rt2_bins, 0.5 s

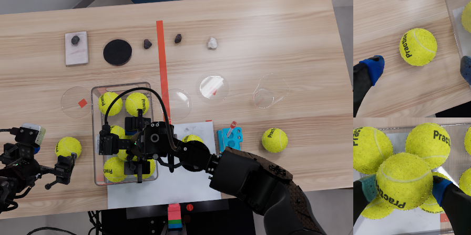R 231 99 76, 8 44 -90, 100 -7 5, 62. L 233 275 97, 44 -24 -87, -31 -94 10, 92. Camera 128 -10 816, 22 -2 -97, -9 -100 0

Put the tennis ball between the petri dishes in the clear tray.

0 125 130 116 128 128 133 122 128 128 128 128 128 128 1
